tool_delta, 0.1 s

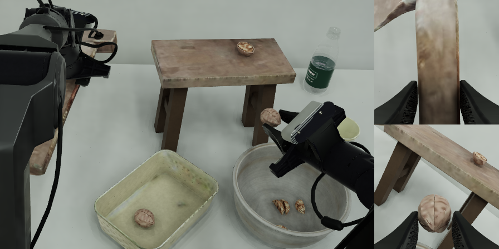R 222 532 601, -51 28 82, 70 -42 58, 31. L -142 589 743, 4 83 55, 99 4 -13, 38. Camera 718, 9 68 73, 99 -13 0

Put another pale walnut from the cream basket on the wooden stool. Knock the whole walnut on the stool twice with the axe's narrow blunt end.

R514513488490507493488 L475499530498491494462
